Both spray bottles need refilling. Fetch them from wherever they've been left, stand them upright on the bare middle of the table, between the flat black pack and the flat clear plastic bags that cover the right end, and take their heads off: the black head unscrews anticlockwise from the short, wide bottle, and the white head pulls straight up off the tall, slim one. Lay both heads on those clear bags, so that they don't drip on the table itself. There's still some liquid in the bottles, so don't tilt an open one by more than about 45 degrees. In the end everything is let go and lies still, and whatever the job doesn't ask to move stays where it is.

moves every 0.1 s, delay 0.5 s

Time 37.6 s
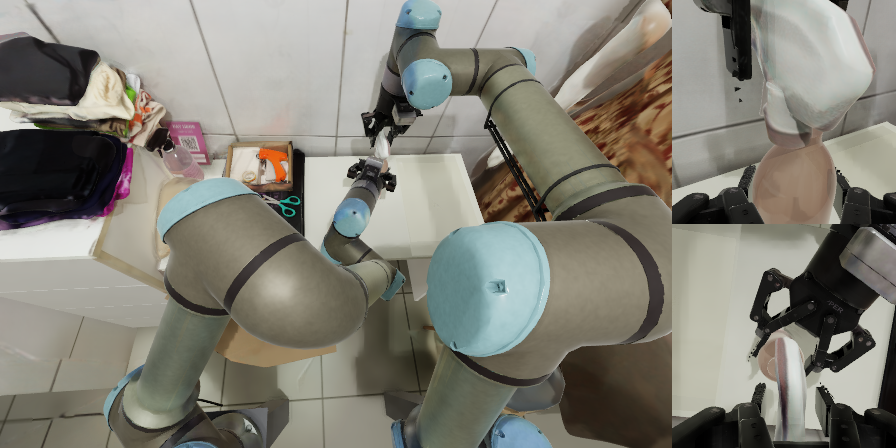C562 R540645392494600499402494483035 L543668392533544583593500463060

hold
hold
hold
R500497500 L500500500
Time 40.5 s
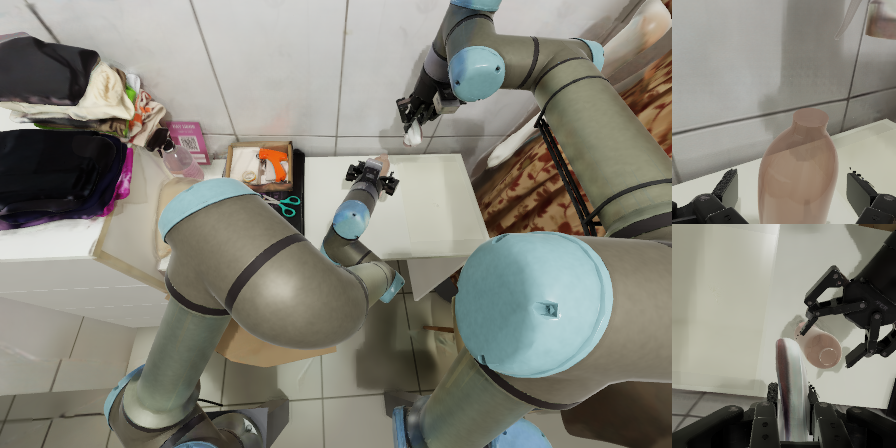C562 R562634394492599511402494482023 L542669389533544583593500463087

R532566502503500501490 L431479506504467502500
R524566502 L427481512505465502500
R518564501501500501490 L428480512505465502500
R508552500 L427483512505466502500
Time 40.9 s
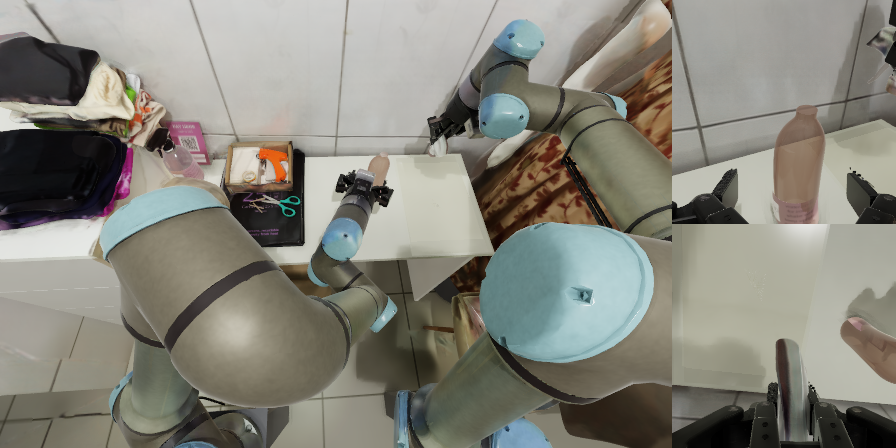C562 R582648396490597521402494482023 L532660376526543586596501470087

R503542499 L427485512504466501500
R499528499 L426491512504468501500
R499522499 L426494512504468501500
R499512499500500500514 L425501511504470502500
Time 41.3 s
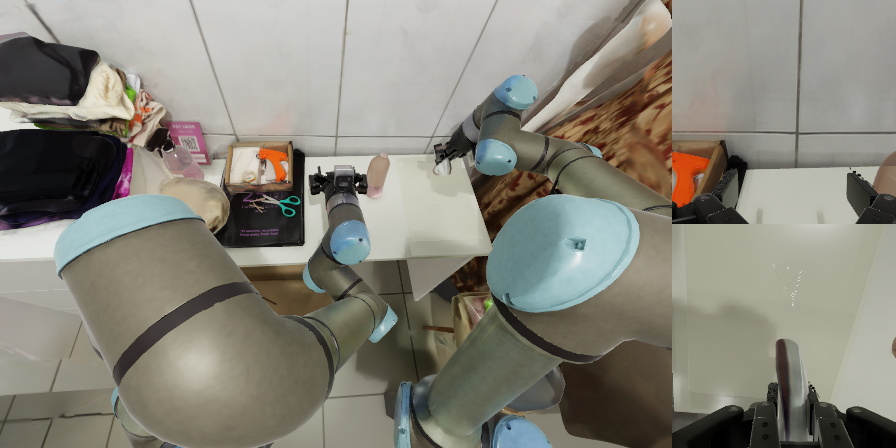C562 R593671398489596525402494482023 L506653378488539591599504512087

R499507499500500500511 L426504511504470502500
R499503499500500500511 L427509511504472502500
R499502499 L429514511504473501500
R499502499 L430519511503475501500
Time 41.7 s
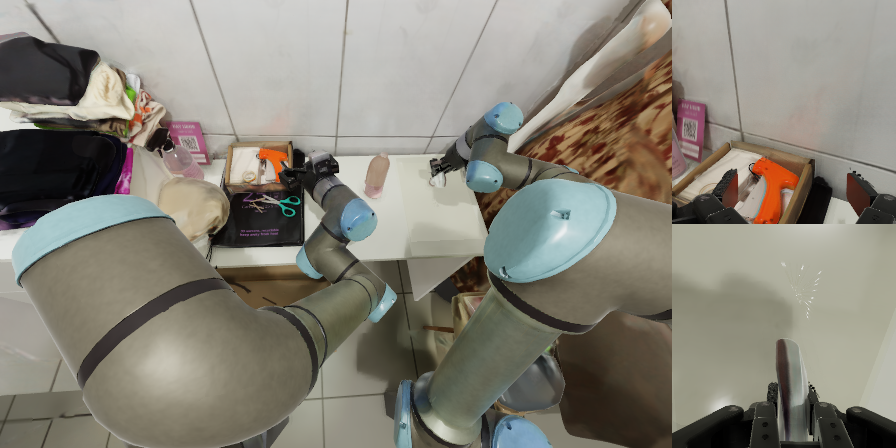C562 R595684398489596525402494482023 L480649383450534580585505552087

R499502499 L430521511503476501500
L430522511503477502500
L430522511503477502500
L434520511502482501500
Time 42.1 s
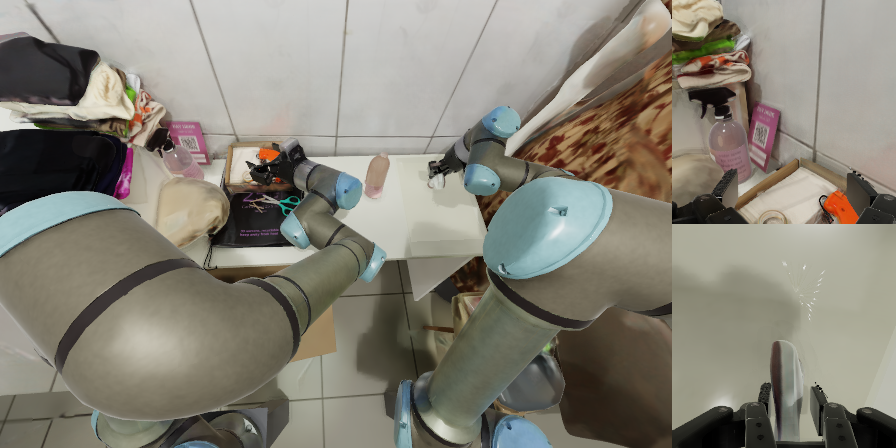C562 R595686398489596526402494482034 L453652387423529557560504580087

L437518511502486500500
L450514508501493500500
L462509507
L481504503
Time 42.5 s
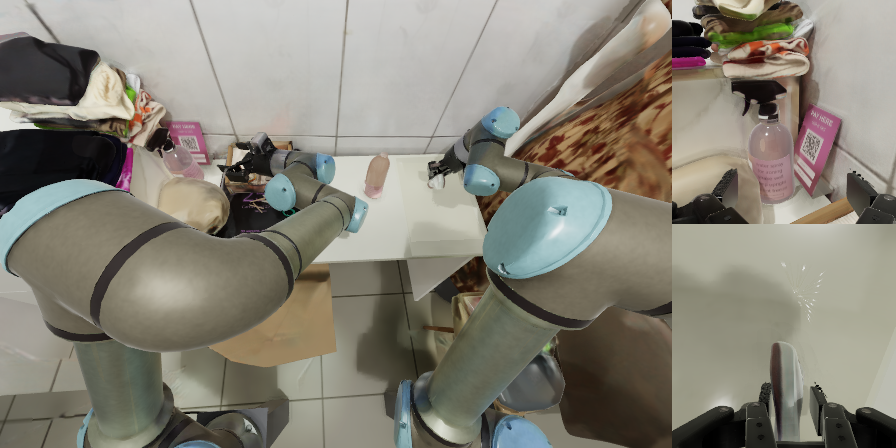C562 R594687398489596525402494482034 L427659392409526532534501594087

L491502501
hold
hold
hold
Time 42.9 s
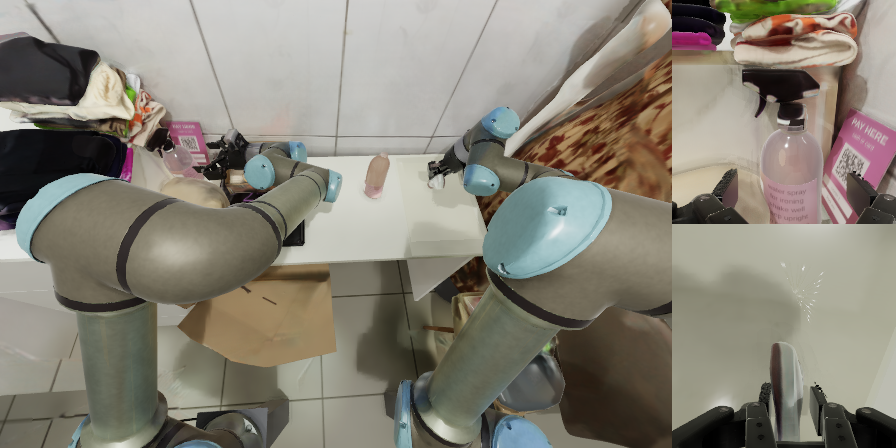C562 R594687398489596525402494482034 L407666395405525518518499598087

hold
R500485500500500500528 L488504504499500501500
R500471500500500500528 L476507509499501502500
R498449500499498499526 L471508510
R497440499499497499512 L474506507
R490433494496492497500 L479506504
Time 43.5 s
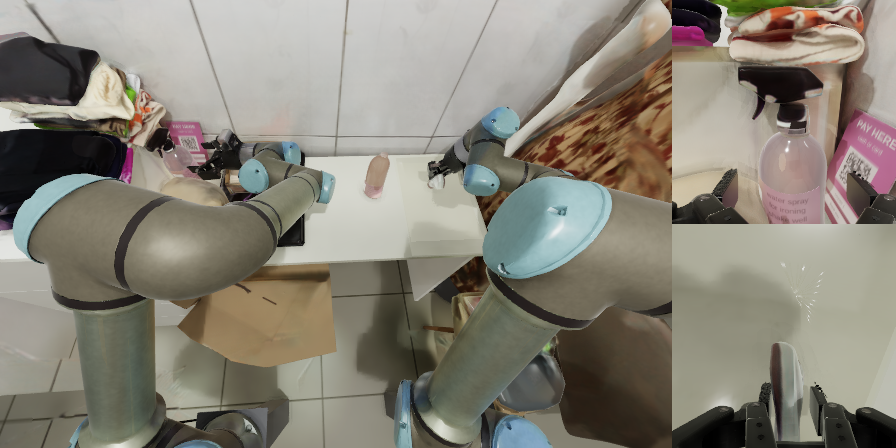C562 R594687398489596525402494482034 L403666396405525518518499598087

R484434489494488495500 L480505503
R477435486491483493500 L481505503
R476437485490482492500 L480504503
R476441485490482492500 L481505504
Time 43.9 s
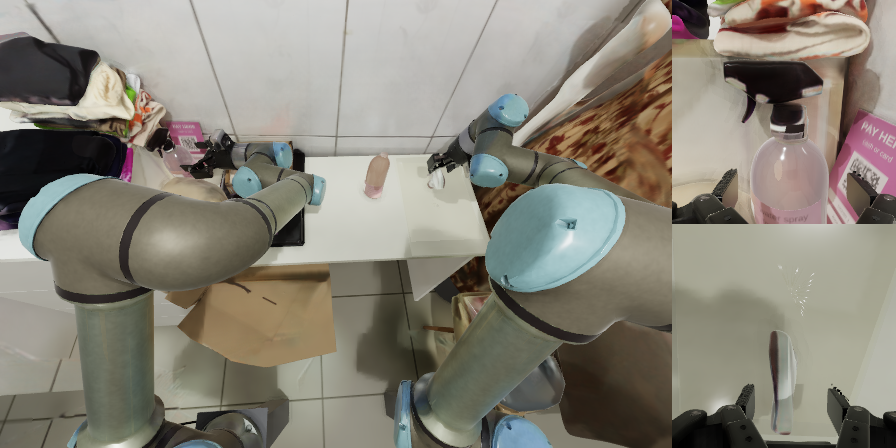C562 R594676397489596524402494481062 L396668399405523518519500598087

R478445485491483492500 L482504504
R483457488493487494500 L489502503500499501460
R487466492494490496500 L495500501500499501460
R494483496497495498500 L500499500501500500460
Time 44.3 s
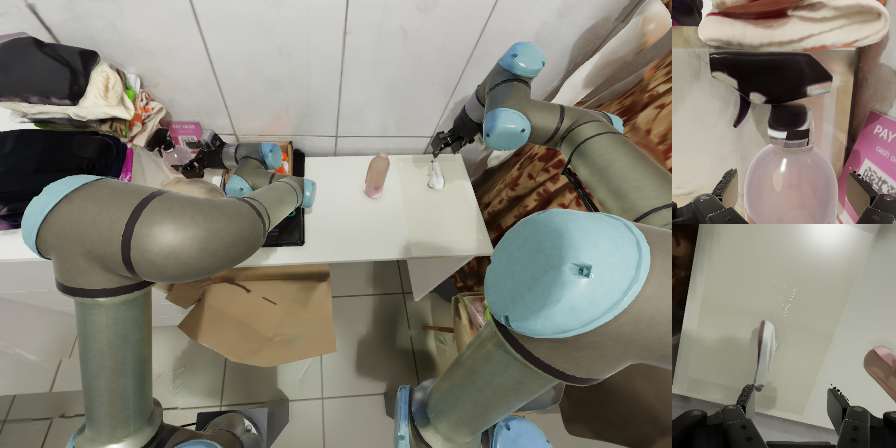C562 R588652393492599514406497466062 L388670400405523518519500598087

R498493499 L500500500501501500460
L500500500500500500460
R500498500 L500500501500500500460
R500498500
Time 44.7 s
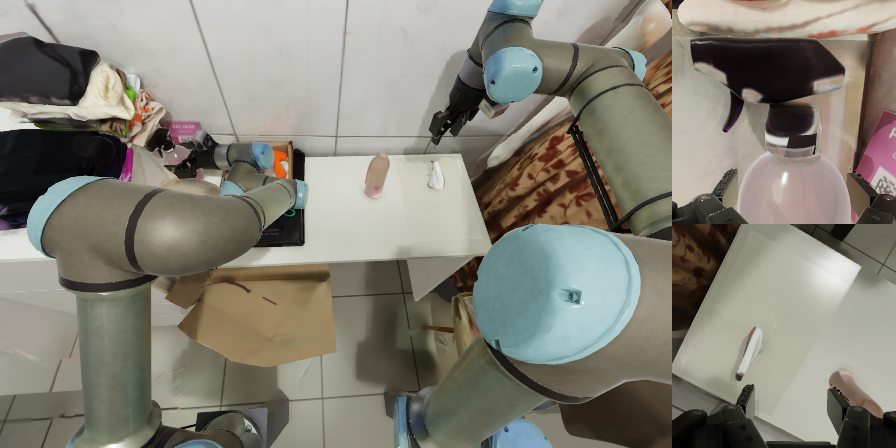C562 R580634388499600502414500448062 L383672401404523518518501598083

hold
hold
hold
hold
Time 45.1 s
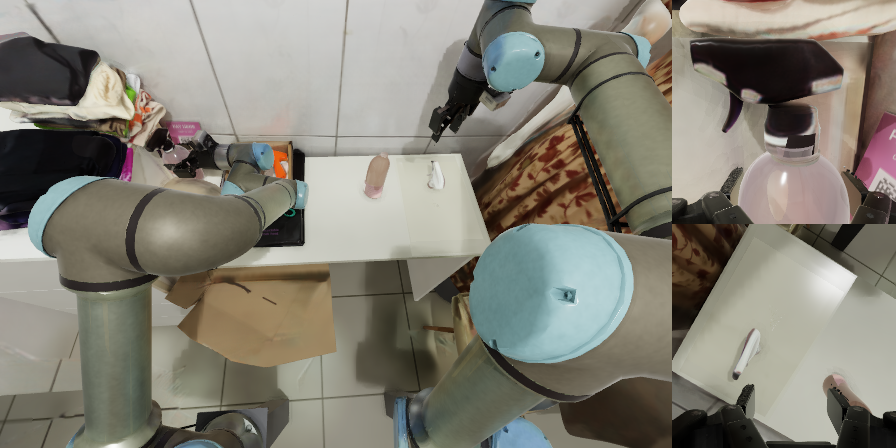C562 R579632388500600500416500446062 L383672401404522518518501598079

hold
L507500500
L513500501
L520499501
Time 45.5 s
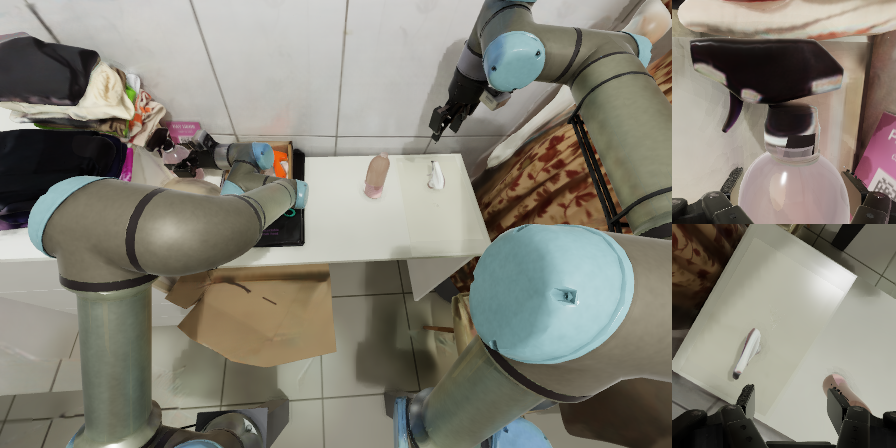C562 R579631388500600500416500445062 L383672401404523518519500598079

L521498502
L525492502
L528486502
L527469502500501500490
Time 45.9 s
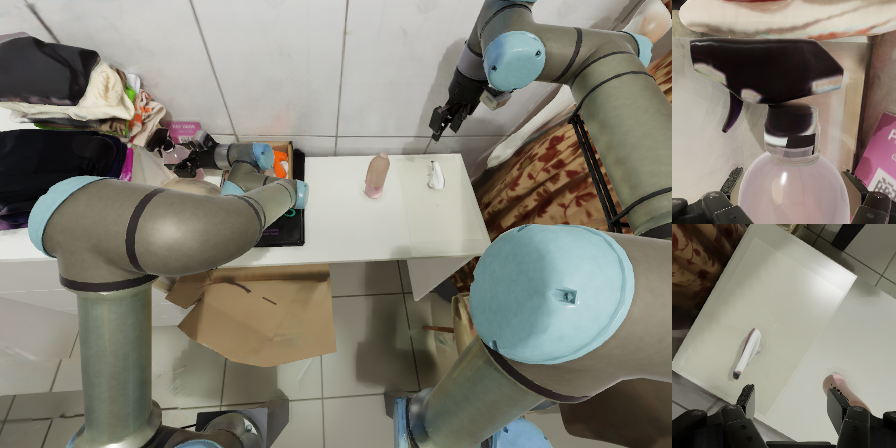C562 R579631388501600500416500445062 L384672401404522518519500598079

L523456501501503500490
L515442501501505500490
L511437501501507500490
L518438498500510500490
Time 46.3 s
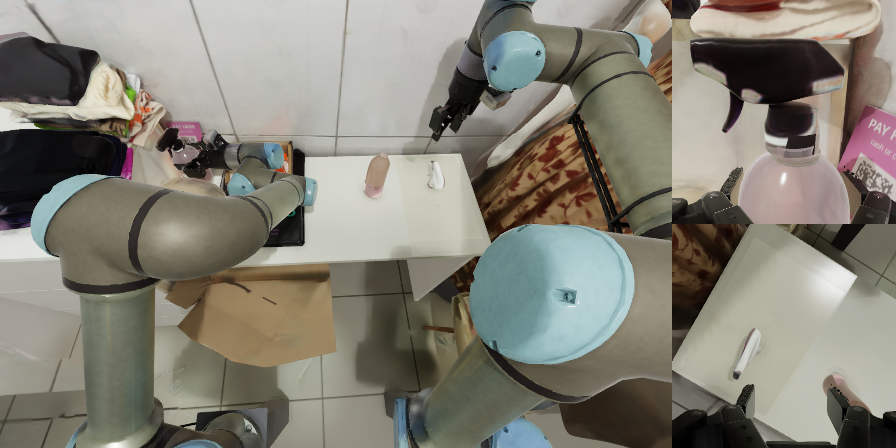C562 R579631388501600500416500445062 L392671401404523518519501598079

L528442495500512500490
L548464489500517500490
L561482486501519500490
L571497482500522500490
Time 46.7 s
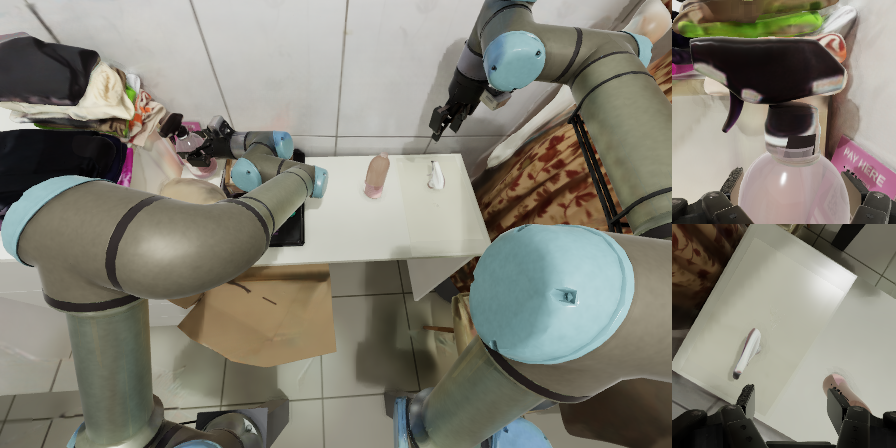C562 R579631388501600500416500445062 L399656402405523522523500597079

L571496482500521500490
L570497482500522500490
L571498482501522500490
R484497494500496500500 L570501481501524500490
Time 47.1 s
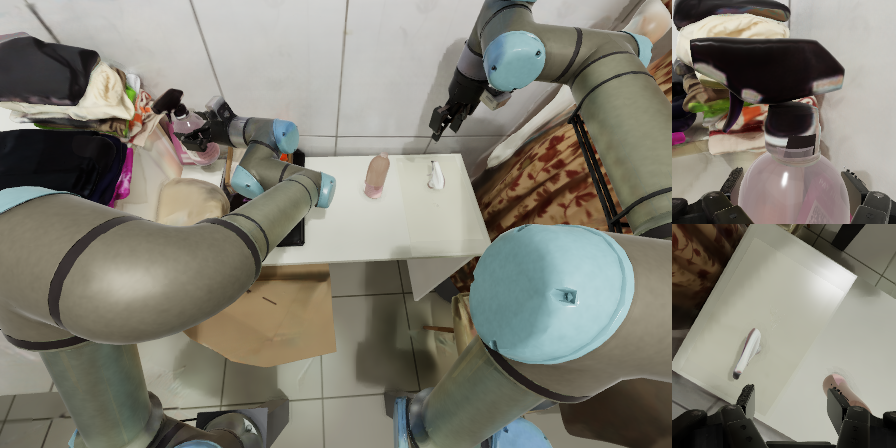C562 R579631388501600500416500445062 L411639399410523538539501592079

R469495488500492500500 L571504481500526500490
R447492479500486500500 L570508480500529500490
R439491476500484500500 L570510479500530500490
R430489473500482500500 L568514478500532500490
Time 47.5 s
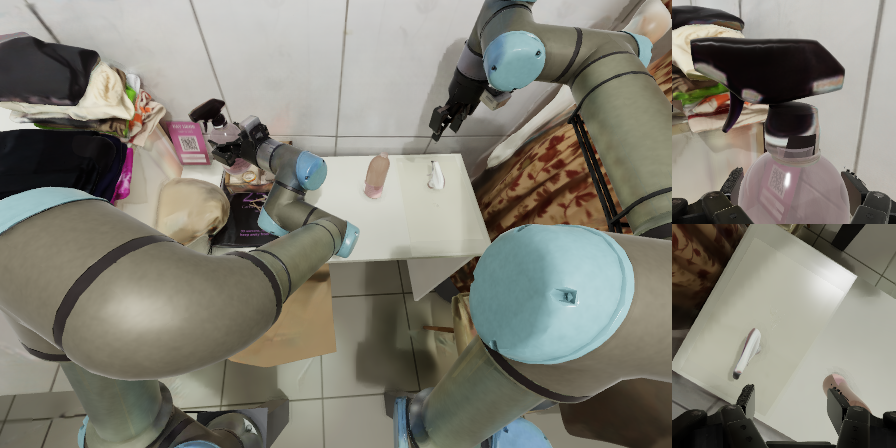C562 R579631388501600500416500445062 L437639392424523561563501578079

R430489473500482500500 L569518478500534500490
R430490473499481500500 L568521478500536500490
R430490473499481500500 L568523477500537500490
R430489474500481500500 L566524476500537500490
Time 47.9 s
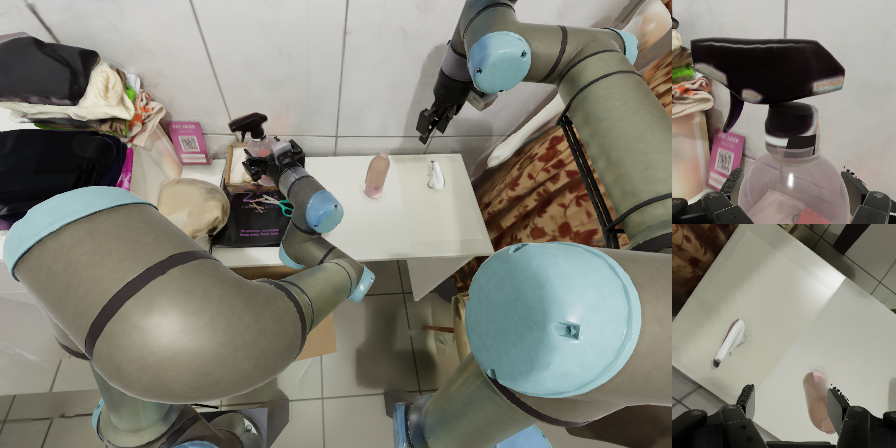C562 R566629383501600500423501436062 L462641385449523583585500553079

R430489473500482501500 L566524476500537500490
R438503476500484501500 L553530480500529500490
R445517479500486500500 L540537485500522500490
R469532489500492500500 L520538492500511500490
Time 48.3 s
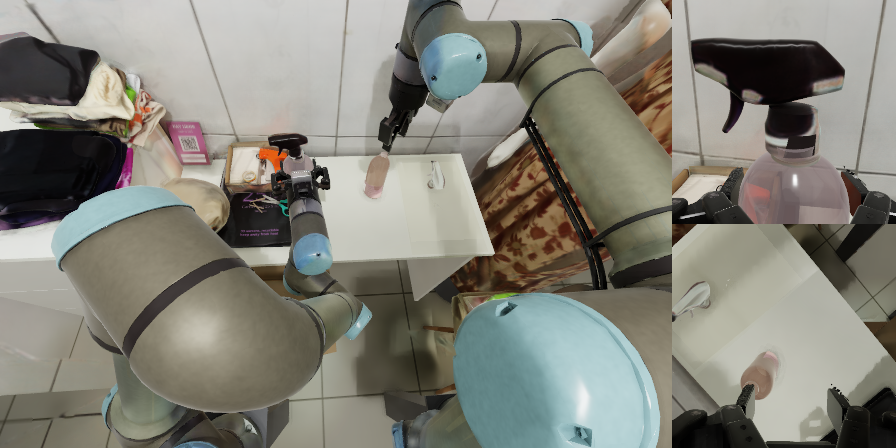C562 R541625373501600500440500420062 L487647376489523597599500512079

R487533496500496500500 L509532497500505500490
R501523500 L500517500
R500511500 L500507501
R500502500
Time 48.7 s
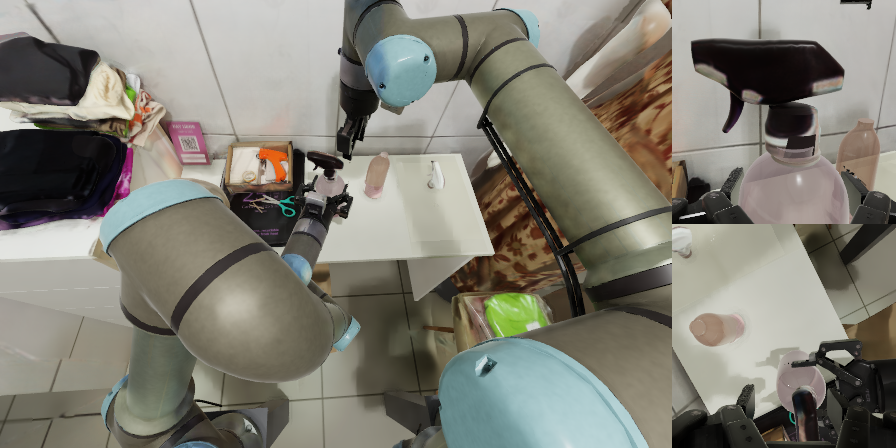C562 R516623364500600500459500409062 L509658368530523593595500470079

hold
hold
hold
hold
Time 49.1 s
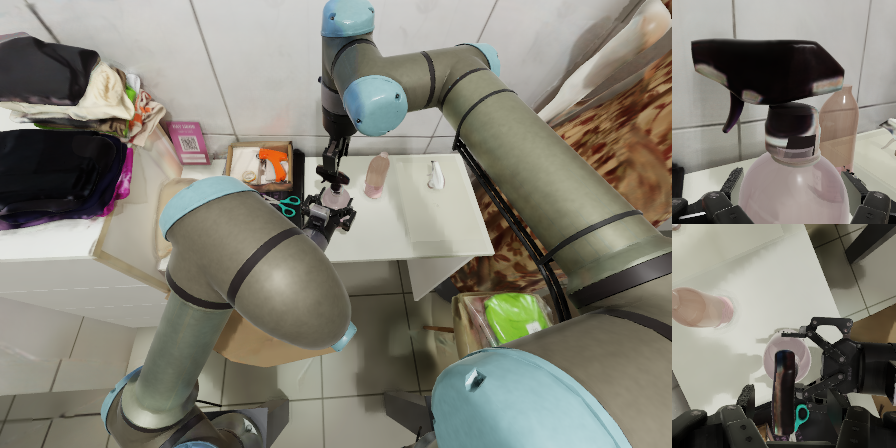C562 R511632362500600501465500406062 L512668366536523590593500463079

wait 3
R501516502499501500500 L500503500
R502531504499502500500 L500507500
R502542503 L500510500
R501541502500502500500 L500510500
R501536500 L500506500
R501532500 L500503500
R500518500500500500460
R500508500499500500460
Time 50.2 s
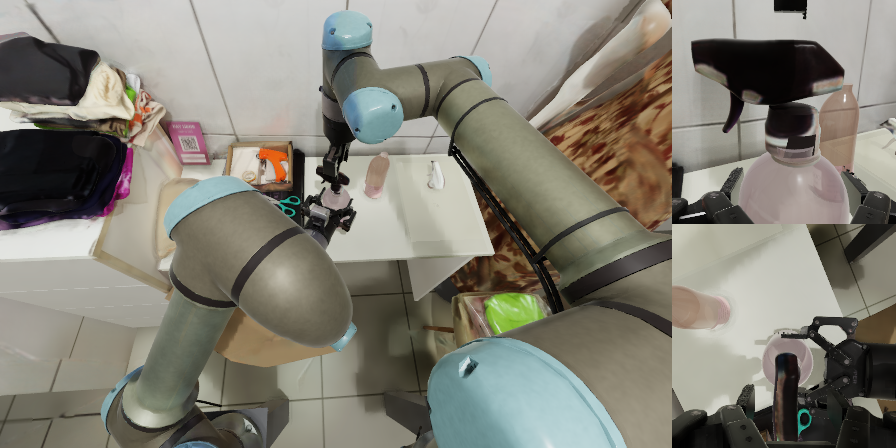C562 R511639363500600500463500407062 L513669367536523590593500463079

R500500500500500500460
R500500500500500500460
R500500500500500500475
R500500500500500500476
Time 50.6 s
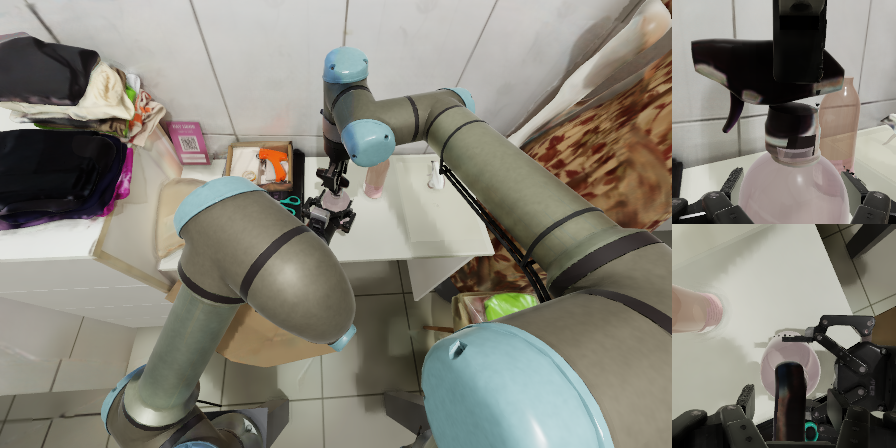C562 R511651364500600500462500408061 L513671367536523590593500463079

R500500500500500500476
R500500500500500500476
hold
hold
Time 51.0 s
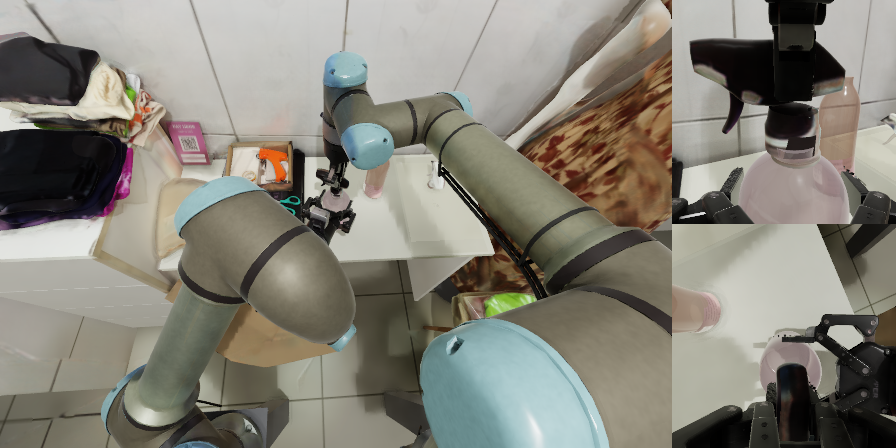C562 R511653364500600499462499408025 L512672367536523590593500463079

R500499500500488500490 L500501500
R499498500500477500490
R498498500500457500490
R497499500500446500490
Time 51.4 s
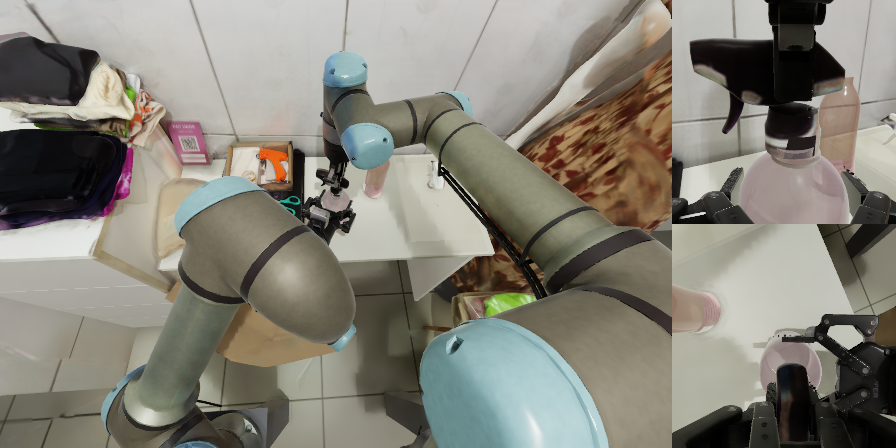C562 R511653364500600499462499408025 L512671367536523590593500463079

R497499500500438500490 L500502500
R497499500501438500490 L500502500
R497498500501438501490
R497498499501438501490
R498497498500438501490
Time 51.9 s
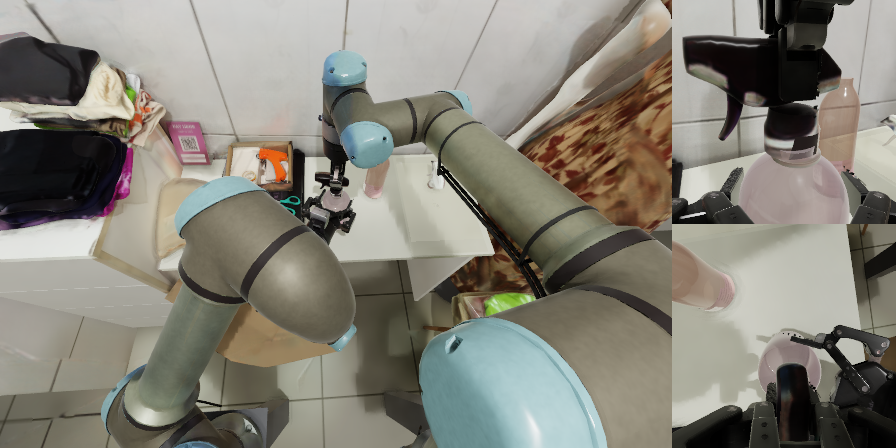C562 R511652364500600499497499400025 L513671367536523590593500463079

R498497498500438500490
R499498498500438500490
R499498498501438501490
R500498497501438501490
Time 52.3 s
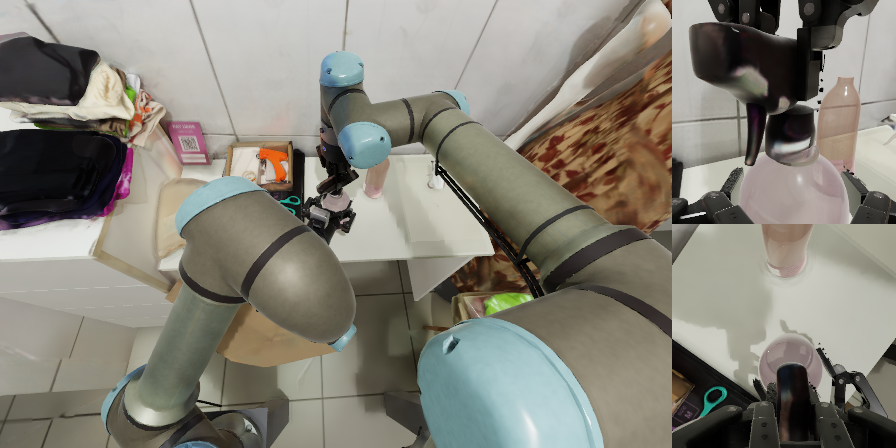C562 R510653364500600499569499428025 L512672367536523590593500463079

R500498497500439501490
R501498497500439500490
R501499497500438500490
R502499498500438500490
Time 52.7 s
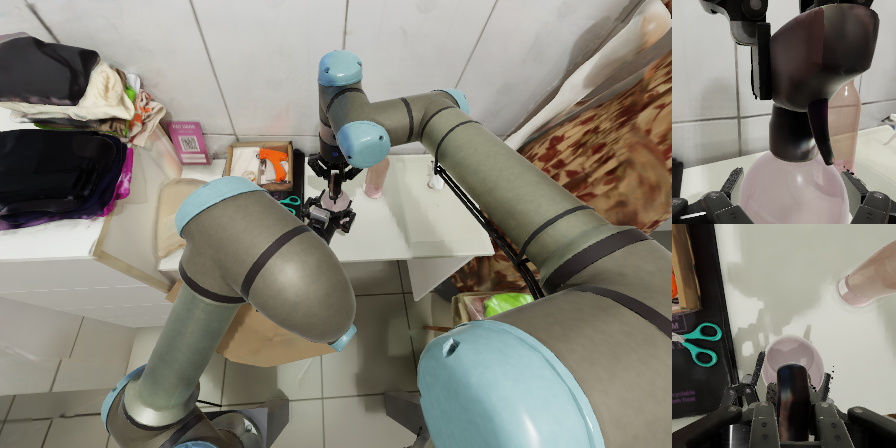C562 R510652363501600499600499499025 L512672367536523590593500463079

R502499499500438501490
R502499499500449501490
R502499499500461501490
R501495500500481500490
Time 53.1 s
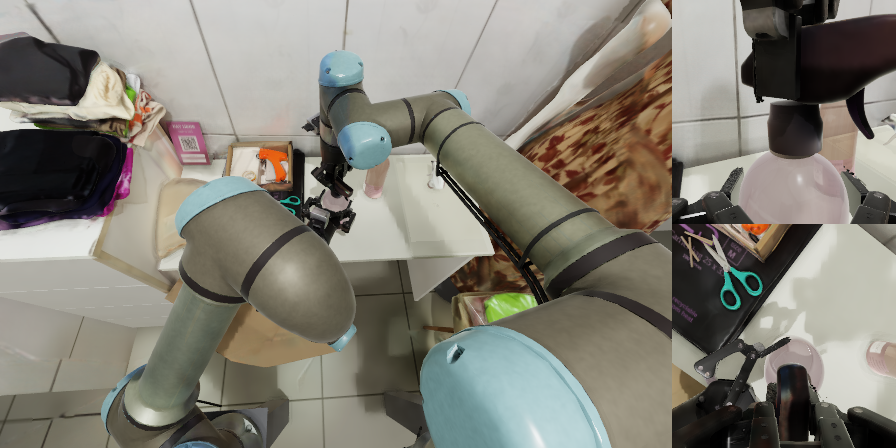C562 R510652362500600499571500570025 L512672367536523590593500463079

R500491500500492500490
R500492500
R500496500
hold
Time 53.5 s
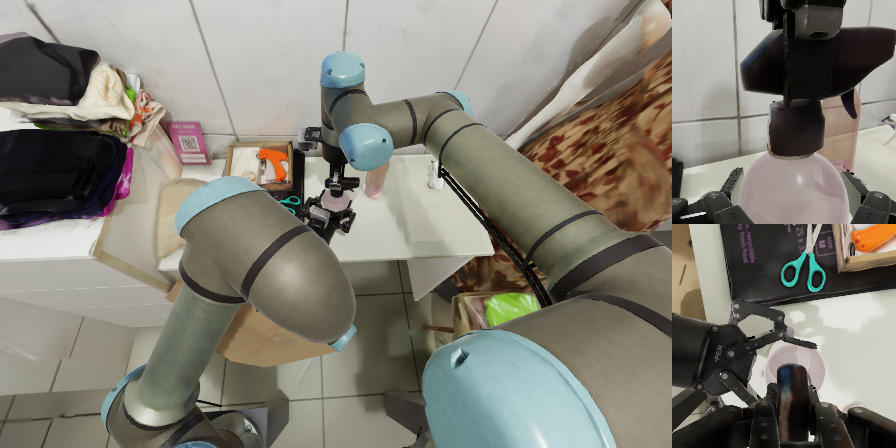C562 R510651361500600499507501600025 L512672367536523590593500463079

hold
hold
R502483500 L500501499500500500514
R505467500 L500501499500500500508
